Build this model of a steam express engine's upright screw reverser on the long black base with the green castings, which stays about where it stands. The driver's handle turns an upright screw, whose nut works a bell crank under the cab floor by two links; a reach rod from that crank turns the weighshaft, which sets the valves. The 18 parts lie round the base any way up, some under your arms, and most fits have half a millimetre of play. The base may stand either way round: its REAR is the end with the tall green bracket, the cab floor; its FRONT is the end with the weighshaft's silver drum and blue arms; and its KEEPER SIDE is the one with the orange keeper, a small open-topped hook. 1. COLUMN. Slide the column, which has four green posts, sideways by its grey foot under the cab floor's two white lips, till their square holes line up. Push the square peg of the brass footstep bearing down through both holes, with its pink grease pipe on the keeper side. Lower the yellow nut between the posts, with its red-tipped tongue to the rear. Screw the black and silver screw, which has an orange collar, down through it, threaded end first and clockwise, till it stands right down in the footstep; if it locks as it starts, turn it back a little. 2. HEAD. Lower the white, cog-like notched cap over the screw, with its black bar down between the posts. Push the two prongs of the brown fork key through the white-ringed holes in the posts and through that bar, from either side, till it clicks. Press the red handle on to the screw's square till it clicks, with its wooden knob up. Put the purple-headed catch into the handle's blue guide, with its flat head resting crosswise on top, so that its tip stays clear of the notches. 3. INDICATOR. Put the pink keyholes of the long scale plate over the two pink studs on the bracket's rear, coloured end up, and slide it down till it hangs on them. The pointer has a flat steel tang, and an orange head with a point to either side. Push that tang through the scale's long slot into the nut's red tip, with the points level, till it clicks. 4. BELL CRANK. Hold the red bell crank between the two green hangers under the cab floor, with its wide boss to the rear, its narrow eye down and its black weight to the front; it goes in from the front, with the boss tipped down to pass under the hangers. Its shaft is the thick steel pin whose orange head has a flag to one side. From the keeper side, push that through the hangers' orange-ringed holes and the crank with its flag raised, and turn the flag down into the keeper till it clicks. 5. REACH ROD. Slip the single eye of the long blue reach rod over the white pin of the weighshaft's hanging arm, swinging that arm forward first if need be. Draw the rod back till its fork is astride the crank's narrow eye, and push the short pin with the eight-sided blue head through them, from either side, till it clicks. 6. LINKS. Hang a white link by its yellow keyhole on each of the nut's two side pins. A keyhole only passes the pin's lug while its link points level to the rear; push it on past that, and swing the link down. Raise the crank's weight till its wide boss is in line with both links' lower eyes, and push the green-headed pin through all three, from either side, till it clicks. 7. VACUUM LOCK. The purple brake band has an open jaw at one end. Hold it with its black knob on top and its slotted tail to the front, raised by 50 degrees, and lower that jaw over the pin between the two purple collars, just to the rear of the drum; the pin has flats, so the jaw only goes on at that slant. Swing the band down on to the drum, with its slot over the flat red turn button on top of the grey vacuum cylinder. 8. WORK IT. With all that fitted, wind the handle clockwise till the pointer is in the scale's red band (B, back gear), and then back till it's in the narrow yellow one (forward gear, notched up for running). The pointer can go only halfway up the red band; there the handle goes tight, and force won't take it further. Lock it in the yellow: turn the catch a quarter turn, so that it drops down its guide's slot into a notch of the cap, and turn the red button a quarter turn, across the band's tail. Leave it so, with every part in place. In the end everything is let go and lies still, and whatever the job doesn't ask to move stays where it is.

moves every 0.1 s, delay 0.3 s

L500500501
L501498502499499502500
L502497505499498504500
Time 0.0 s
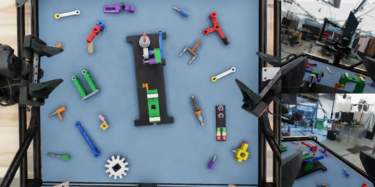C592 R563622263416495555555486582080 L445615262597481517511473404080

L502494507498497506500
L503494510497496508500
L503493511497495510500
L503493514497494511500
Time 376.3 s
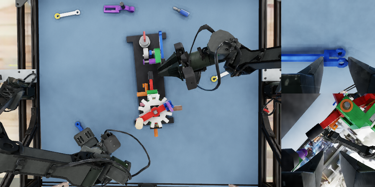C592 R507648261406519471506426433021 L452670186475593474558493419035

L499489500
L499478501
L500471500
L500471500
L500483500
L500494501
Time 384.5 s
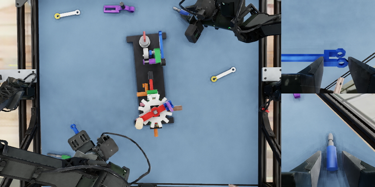C592 R532673320430559540549499587028 L452659186475594474558493419035

R498501502
R499501502
R499501502
R498501502
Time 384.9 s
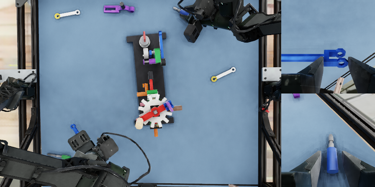C592 R532674320430559540549499587028 L452659186475594474558493419035

R497501502
R498501502
hold
hold
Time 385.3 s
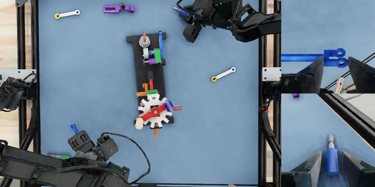C592 R531674321430559540549499587028 L452659186475594474558493419035

hold
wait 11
R499500500500500500471
R500500500500500500471
R500500500500500500483
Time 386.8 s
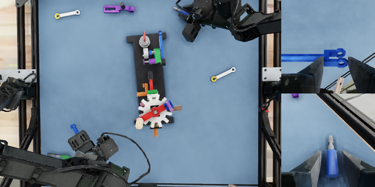C592 R531675321430559540549499587028 L452659186475594474558493419035

R500501499500500500487
R500500500500500500487
R501500500500500500487
R500488500
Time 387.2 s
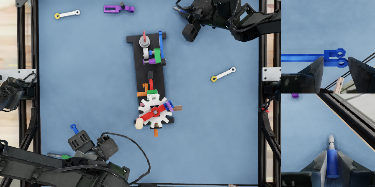C592 R530675321430559540549499587013 L452659186475594474558493419035

R500478500
R501472501
R501472499
R500483500
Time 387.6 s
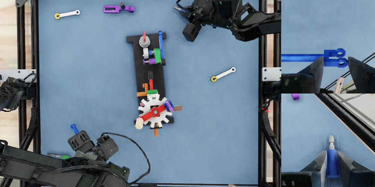C592 R531672321430559540549499587013 L452659186475594474558493419035

R500494500
hold
hold
hold
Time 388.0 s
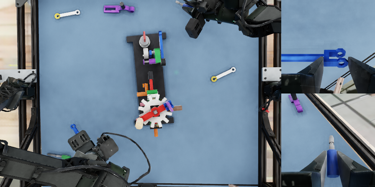C592 R531664321430559540549499587013 L452659186475594474558493419035

hold
R495501490501497499490
R484505463503489499490
R475509431506480498490
R476510409509473499490
R485510405509472499490
R495509418508476500490
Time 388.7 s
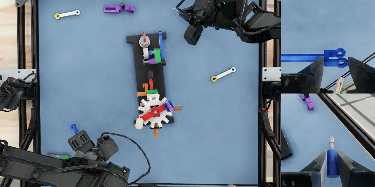C592 R528664315428559537544498590013 L452659186476594474558493419035

R500505447506484500490
R502501479503494500490
R501500496
hold
